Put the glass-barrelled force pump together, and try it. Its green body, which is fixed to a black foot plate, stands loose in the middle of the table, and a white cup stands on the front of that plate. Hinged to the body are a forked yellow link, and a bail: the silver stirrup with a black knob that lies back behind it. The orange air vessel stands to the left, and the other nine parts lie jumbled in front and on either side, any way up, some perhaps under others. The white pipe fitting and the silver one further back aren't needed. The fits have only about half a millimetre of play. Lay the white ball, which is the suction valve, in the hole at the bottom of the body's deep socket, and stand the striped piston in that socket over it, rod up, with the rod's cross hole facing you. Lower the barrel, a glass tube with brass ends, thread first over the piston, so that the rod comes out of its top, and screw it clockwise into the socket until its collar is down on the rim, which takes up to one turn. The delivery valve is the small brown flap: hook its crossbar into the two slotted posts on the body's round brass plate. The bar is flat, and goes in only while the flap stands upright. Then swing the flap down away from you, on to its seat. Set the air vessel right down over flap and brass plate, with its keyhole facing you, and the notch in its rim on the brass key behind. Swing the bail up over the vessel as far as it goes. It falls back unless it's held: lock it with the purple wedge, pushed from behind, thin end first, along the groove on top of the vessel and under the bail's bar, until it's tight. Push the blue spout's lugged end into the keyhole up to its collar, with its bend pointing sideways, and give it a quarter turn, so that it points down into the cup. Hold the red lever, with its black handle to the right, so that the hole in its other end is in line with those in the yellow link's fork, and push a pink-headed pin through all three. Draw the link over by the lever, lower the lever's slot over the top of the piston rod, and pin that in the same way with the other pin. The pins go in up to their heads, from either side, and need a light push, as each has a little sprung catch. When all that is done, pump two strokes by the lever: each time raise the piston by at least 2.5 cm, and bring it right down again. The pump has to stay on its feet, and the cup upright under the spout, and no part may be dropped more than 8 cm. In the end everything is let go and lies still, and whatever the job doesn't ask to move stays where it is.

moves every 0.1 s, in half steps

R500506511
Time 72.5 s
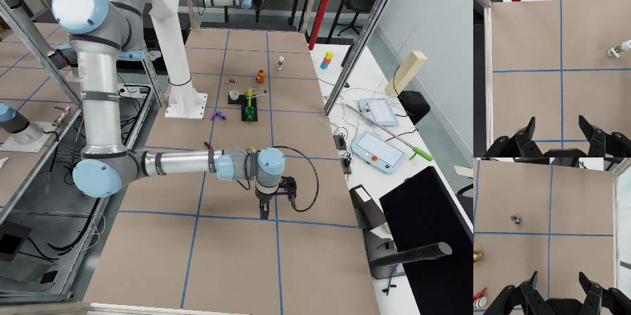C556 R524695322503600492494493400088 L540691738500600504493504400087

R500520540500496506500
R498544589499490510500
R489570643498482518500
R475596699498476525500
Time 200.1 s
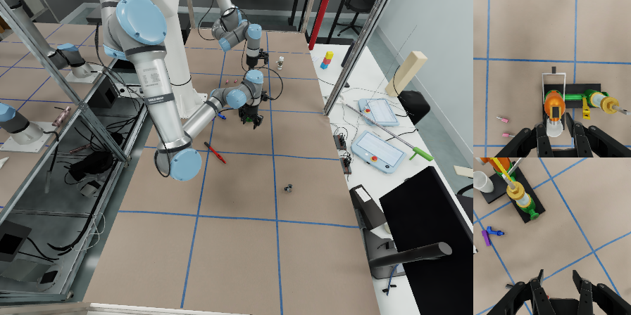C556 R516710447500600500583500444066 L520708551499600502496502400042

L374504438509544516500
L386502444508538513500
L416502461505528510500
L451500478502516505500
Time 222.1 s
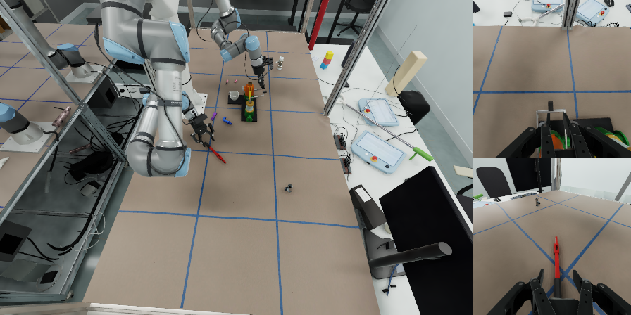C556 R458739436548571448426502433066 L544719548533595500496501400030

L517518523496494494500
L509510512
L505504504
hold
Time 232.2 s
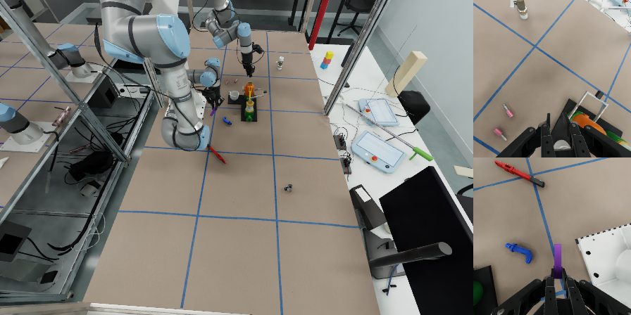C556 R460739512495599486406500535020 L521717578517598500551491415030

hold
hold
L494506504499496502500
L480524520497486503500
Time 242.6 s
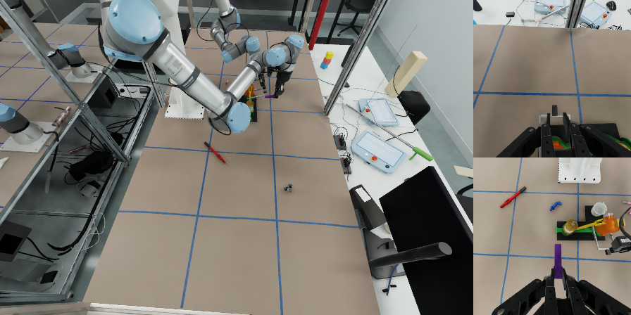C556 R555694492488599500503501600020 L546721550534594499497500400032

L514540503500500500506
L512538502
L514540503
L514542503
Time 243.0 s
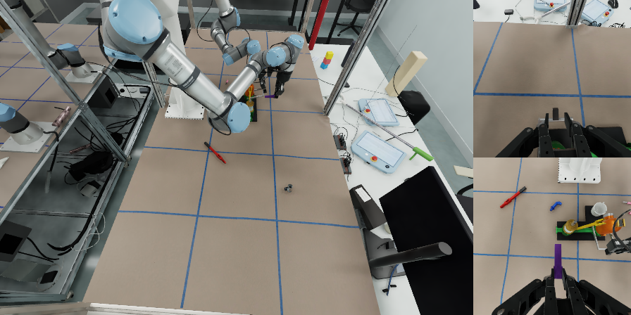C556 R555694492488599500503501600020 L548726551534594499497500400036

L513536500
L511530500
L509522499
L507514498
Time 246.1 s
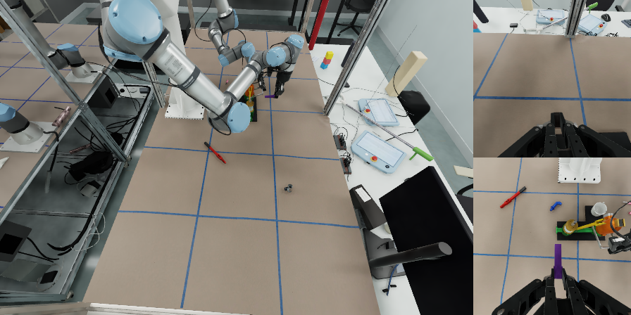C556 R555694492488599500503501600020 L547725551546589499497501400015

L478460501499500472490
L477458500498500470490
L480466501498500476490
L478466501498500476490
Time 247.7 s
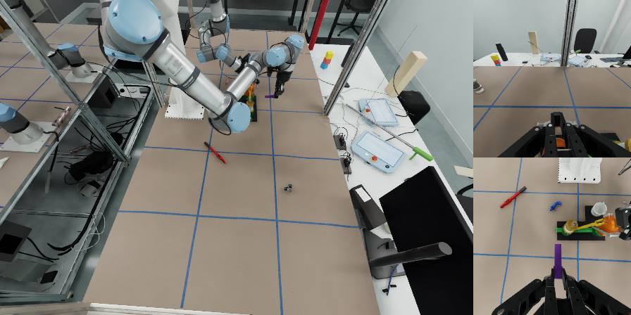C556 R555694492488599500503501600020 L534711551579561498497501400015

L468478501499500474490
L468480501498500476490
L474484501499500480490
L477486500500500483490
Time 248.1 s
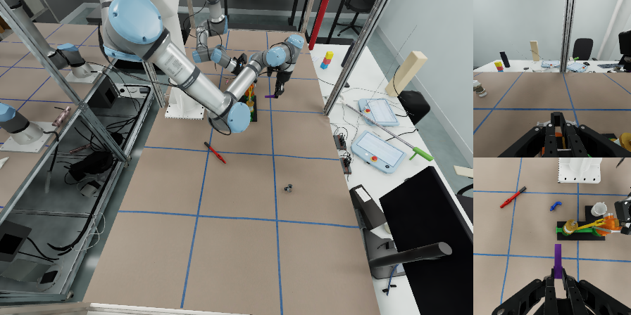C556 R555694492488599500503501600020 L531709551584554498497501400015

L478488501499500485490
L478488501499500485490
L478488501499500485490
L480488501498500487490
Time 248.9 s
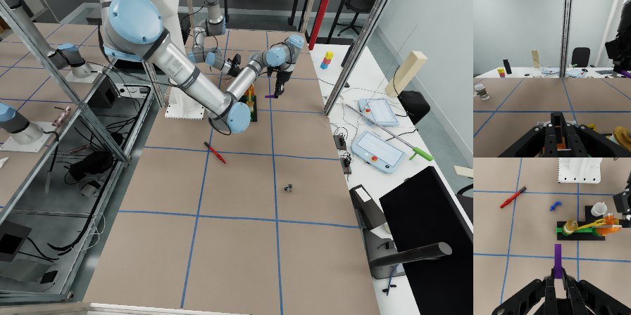C556 R555694492488599500503501600020 L526707551590544498497501400015

L491492501499500491490
L491492501499500491490
L491492501499500491490
L494494500499498491490
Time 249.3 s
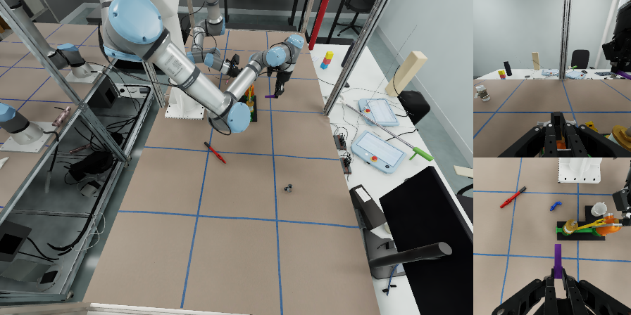C556 R555694492488599500503501600020 L524707551591542498497501400015

L494494500498498493490
L496494501498498493490
L496494501498500493490
L496494501498500493490
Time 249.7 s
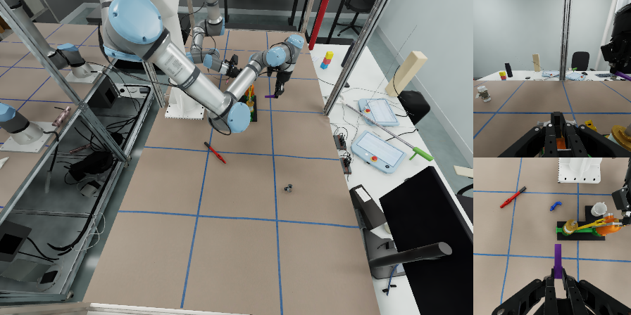C556 R555694492488599500503501600020 L523707551592539498498501400015

L496494501498500493490
L494494500498500493490
L494494500500500494490
L494492500500500494490
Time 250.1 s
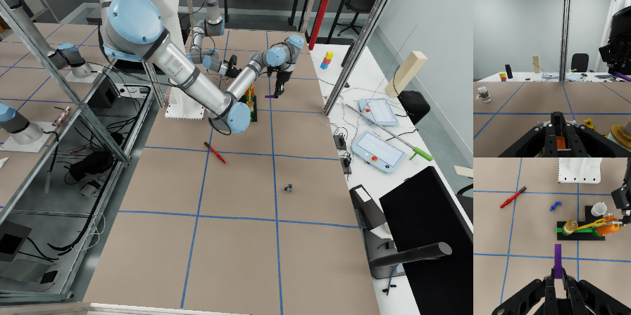C556 R555694492488599500503501600020 L522707551593537498497501400015

L494492500500500494490
L496492501
L497494501
L500494500
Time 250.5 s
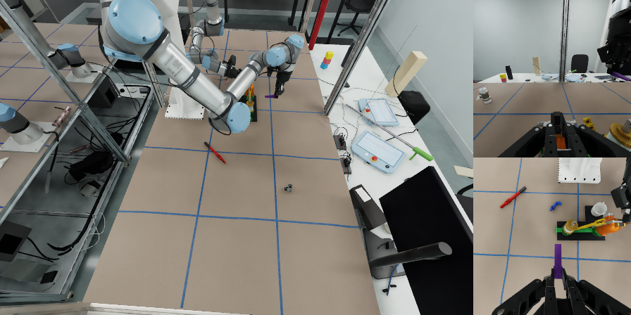C556 R555694492488599500503501600020 L521706551593536498497501400015

L500494500
L502494501
L502494501
L502494501
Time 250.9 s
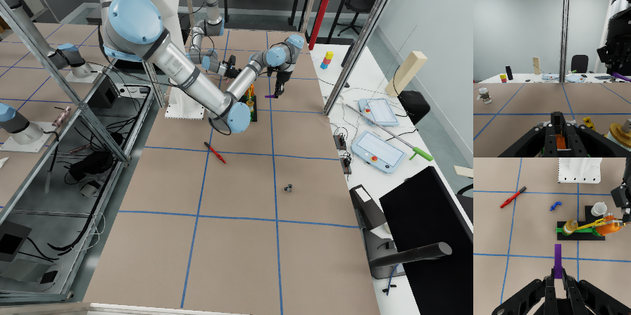C556 R555694492488599500503501600020 L521706551594535498497501400015

L502494501
L503494499
L503494499
L503494499
L503494499
L503494499
L503494499
R505508517496502499490 L503494499
R510526561485510495490 L503494499
R512550621470520489490 L503494499
R504566684457530483490 L503494499
R494566725452534474490 L503494499
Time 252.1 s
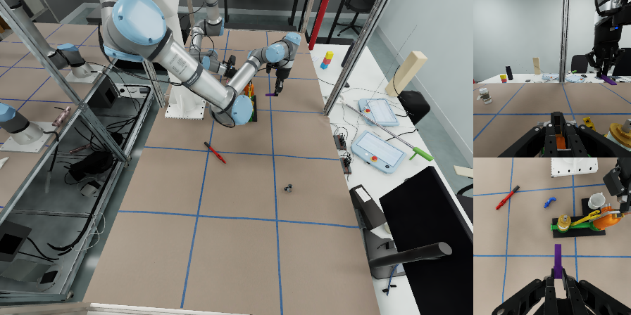C556 R557698504491599490510511599020 L521706551594535498497501400015

R480554733453534471490 L503494499
R474538699461528471490 L503494499
R475522642473518480490 L503494499
R480512586486510486490 L503494499
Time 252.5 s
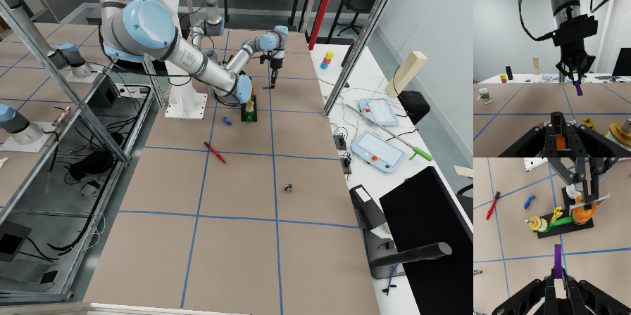C556 R555704526499597475523525594020 L521706551594535498497501400015

R488506547492506493490 L503494499
R491504524 L503494499
R493504513 L503494499
R495502507 L503494499
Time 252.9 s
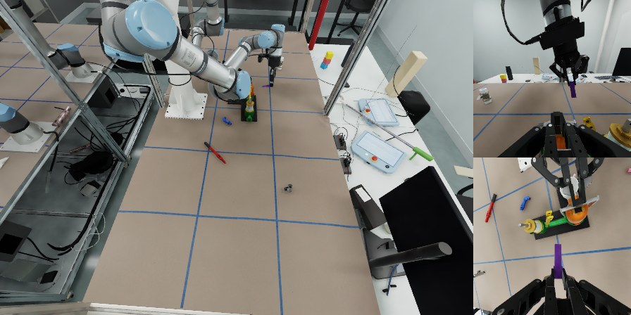C556 R554704532502596472527527593020 L521706551594535498497501400015

R496502505 L503494499
L503494499
L503494499
L503494499
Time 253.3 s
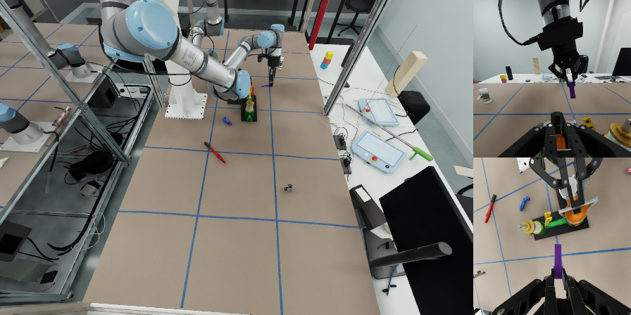C556 R554704532502596471527527592020 L521706551594535498497501400015

L503494499
L503494499
L503494499
L503494499
R488510521511492506490 L503494499
R457528572536476519490 L503494499
R423536619559458532490 L503494499
R412536628564454536490 L503494499
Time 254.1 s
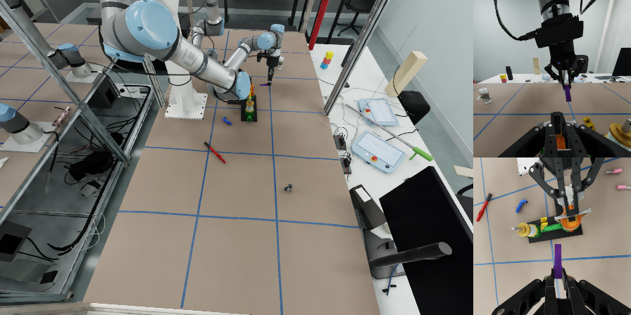C556 R550707539497598483518517597020 L521706551594535498497501400015

R425526603552462527490 L503494499
R448516568534474518490 L503494499
R470508536518484509490 L503494499
R485506518509492505490 L503494499
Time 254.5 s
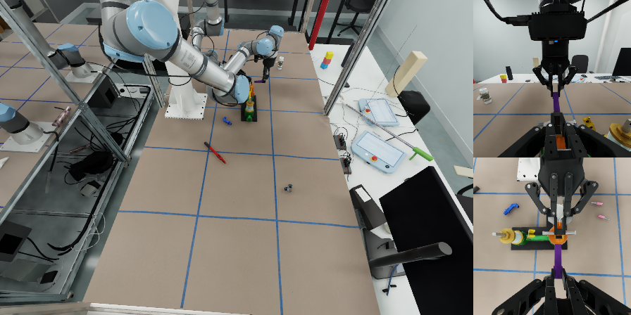C556 R543709549489599499504501600020 L521706551594535498497501400015

R491506507 L503494499
R495504502 L503494499
R498504499 L503494499
R499504497 L503494499
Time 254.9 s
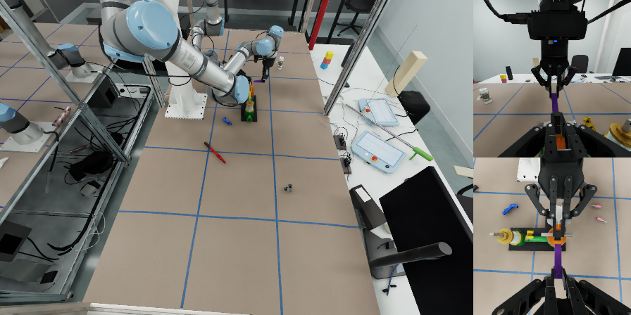C556 R542709550488599501502500600020 L521706551594535498497501400015

R501504496 L503494499
R501502496 L503494499
L503494499
L503494499
L503494499
L503494499
L503494499
L503494499
L503494499
R497502503 L503494499
R494504504 L503494499
R490506505501500498490 L503494499
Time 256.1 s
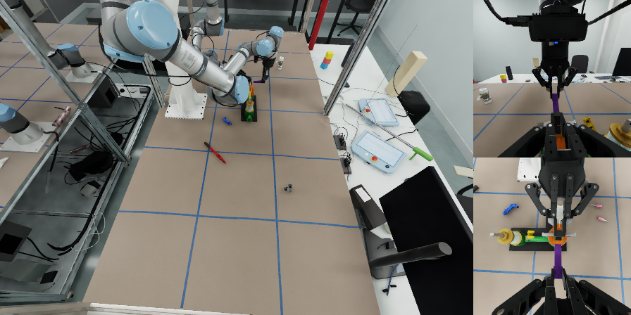C556 R542709550488599500503500600020 L521706551594535498497501400015

R485508505 L503494499
R488506504 L503494499
R488506504 L503494499
R489506502 L503494499
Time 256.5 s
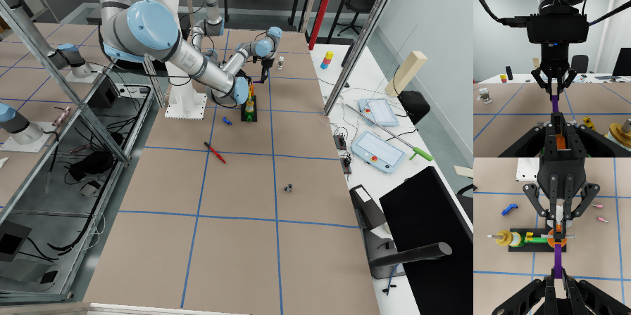C556 R541710550489599500503500600020 L521706551594535498497501400015

R489506502 L503494499
R489506502 L503494499
R489504502 L503494499
R489504502 L503494499
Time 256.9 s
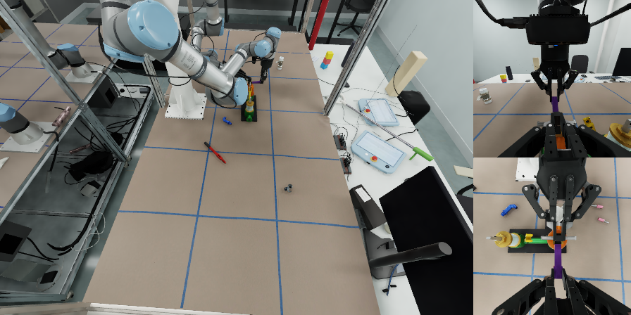C556 R540711550489599500503500600020 L521706551594535498497501400015

R490504503 L503494499
R490504503 L503494499
R491504501 L503494499
R491504501 L503494499
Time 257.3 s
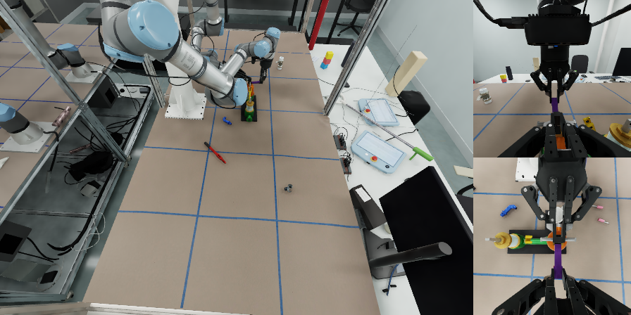C556 R539711550489599500503500600020 L521706551594535498497501400015

R491504501 L503494499
R491504501 L503494499
R491504501 L503494499
R491504501 L503494499
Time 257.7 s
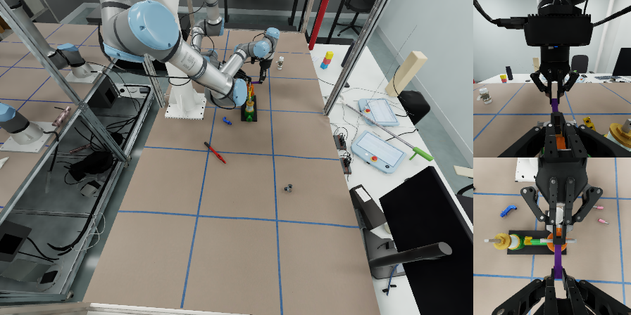C556 R538711550489599500503500600020 L521706551594535498497501400015

R491504501 L503494499
R491504501 L503494499
R491504501 L503494499
R493504502 L503494499
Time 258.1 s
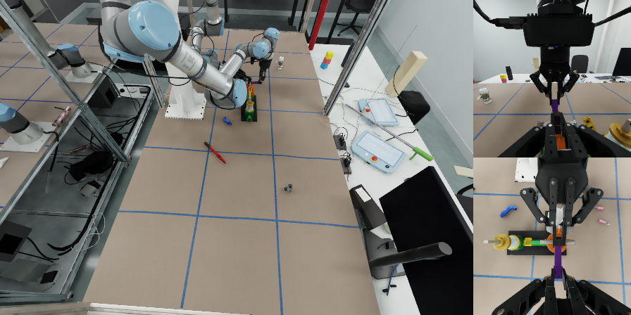C556 R537712550489599500503500600020 L521706551594535498497501400015

R493504502 L503494499
R496504501 L503494499
R496502501 L503494499
L503494499
L503494499
L503494499
L503494499
L503494499
L503494499
L503494499
L503494499
L503494499
R496498501 L503494499
R487498500499500497490 L503494499
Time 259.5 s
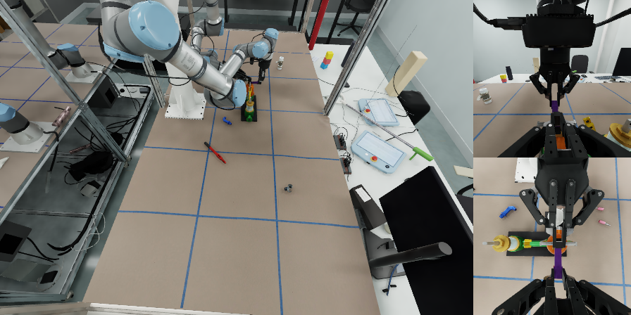C556 R536712550489599500503500600020 L521706551594535498497501400015

R481498500 L503494499
R477498500 L503494499
R474498501 L503494499
R472498501 L503494499
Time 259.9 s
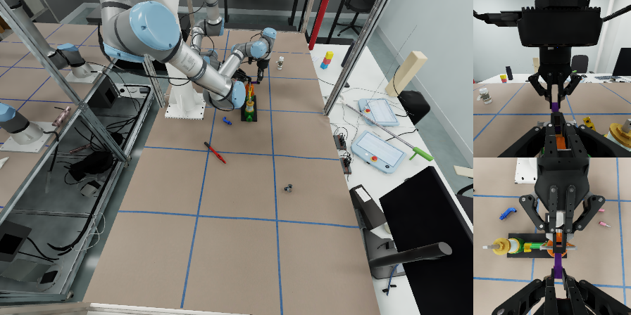C556 R534712550490599500503500600020 L521706551594535498497501400015

R472500501 L503494499
R472500501 L503494499
R476500502 L503494499498500499515
R480500501 L503494499498500499515
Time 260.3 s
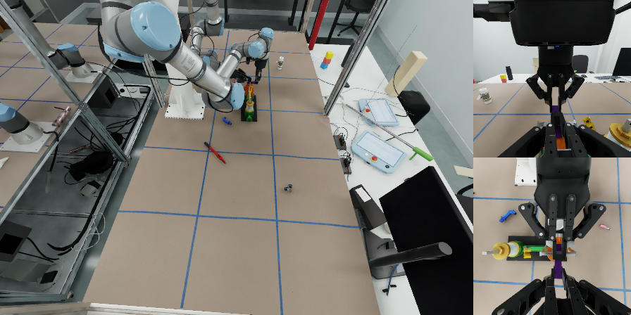C556 R530712550490599500503501600020 L521706551594535498497501400015

R485500501 L503494499498500499515
R487500502 L503494499498500499515
R487500502 L494498500499500502510
R489500502 L485500501
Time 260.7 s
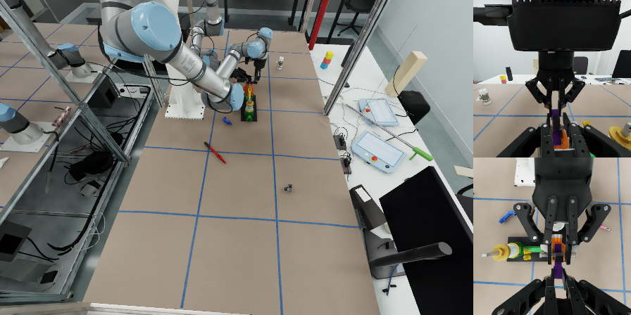C556 R529712551490600500503500600020 L522705551594534498497500400030

R491500501 L478498501
R493500502 L474498501
R494500500 L476498502
R494500500 L478496503
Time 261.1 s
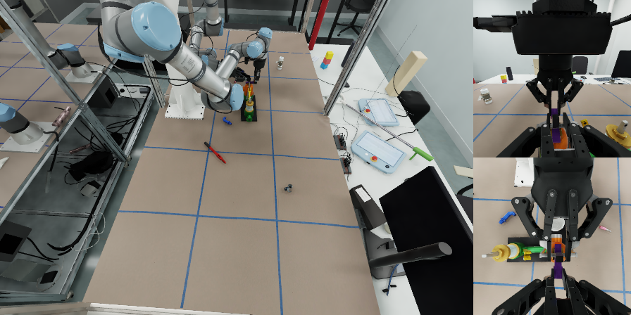C556 R529712551490600500502500600020 L519704551594534498497500400030

R494500500 L480494501
R494500500 L482494502
R496500501 L485494501
R496500501 L487494502
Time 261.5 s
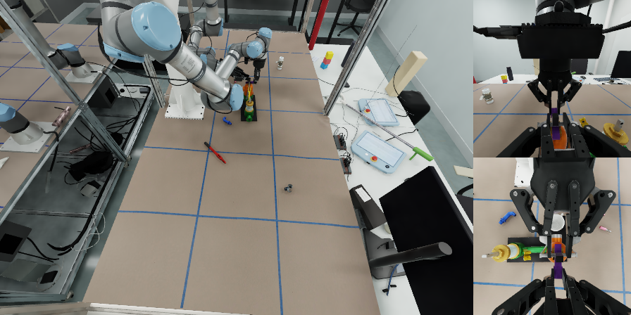C556 R528712551490600500502500600020 L517703551594534498497500400030

R496500501 L489494502
R496500501 L489496502
R496500501 L490496503
R496500501 L491496501
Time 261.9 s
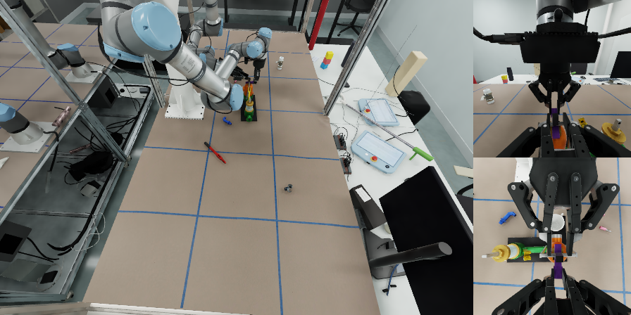C556 R528712551490600500502500600020 L516701551594534498497500400030

R496500501 L491498501
R496500501 L491498501
R496500501 L491498501
R496502501 L493498502
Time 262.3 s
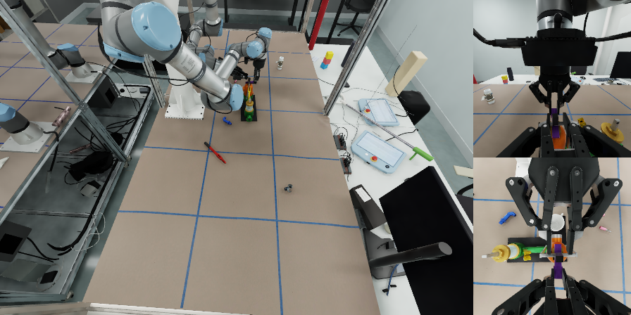C556 R528712551490600500502500600020 L515700551594534498497500400030

R496502501 L493498502
R496502501 L493500502
R496502501 L493500502
R496500501 L491500501
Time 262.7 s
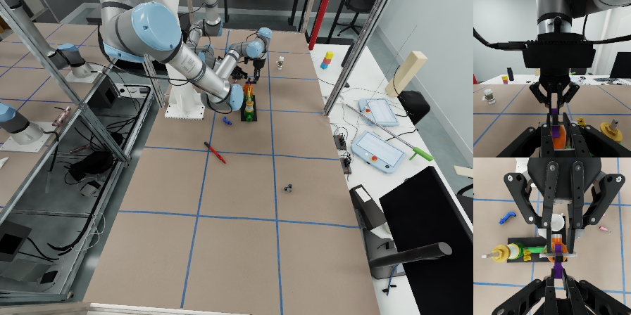C556 R528712551490600500502500600020 L515700551594534498497500400030

R496500501 L493498502
R496500501 L493498502
R496500501 L496500501
R496502501 L496500501
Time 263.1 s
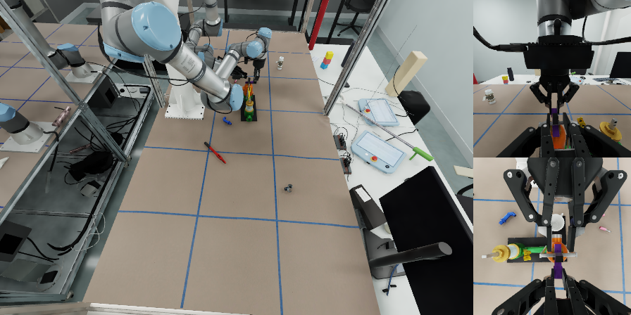C556 R528712551490600500502500600020 L514699551594535498497500400030

R496502501
R496502501
R496502501
R496502501
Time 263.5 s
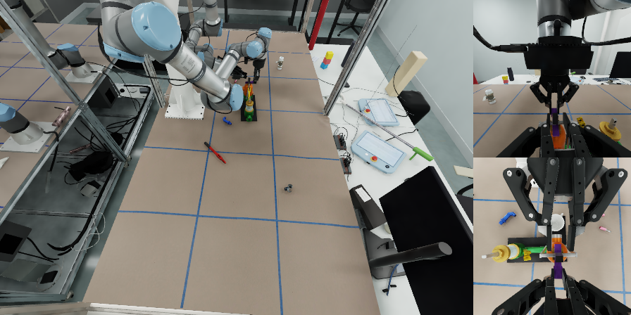C556 R528712551490600500503500600020 L514699551594535498497500400030

R496502501
R496502501
R496502501
R496502501
R496502501
R496502501
R496502501
R496502501500500500514
R496500501500500500513
R496500501500500500513
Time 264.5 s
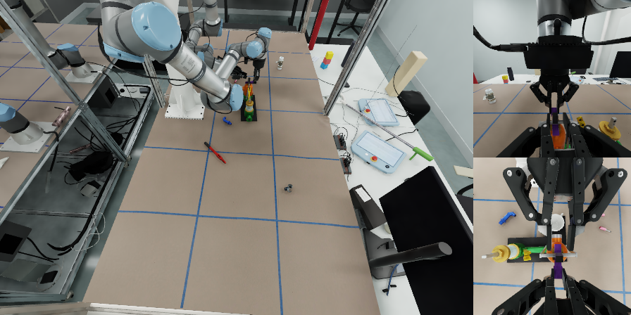C556 R528712551490600500503500600023 L514700551594535498497500400030

R496502501500500500513
R497502501500500500506
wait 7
R501488498
R503476499
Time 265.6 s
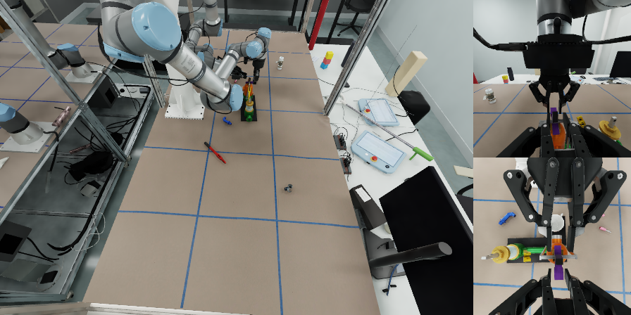C556 R527712551490600500503500600033 L514700551594535498497500400030

R503464499
R504462499
R508454501
R510448501
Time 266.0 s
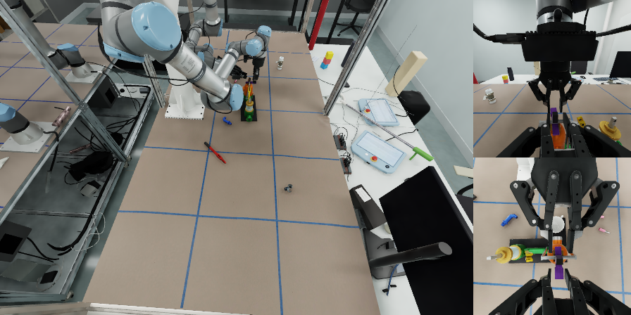C556 R527710550490599499502501600033 L514700551594535498497500400030

R510444501
R510442501
R510440501
R510450501
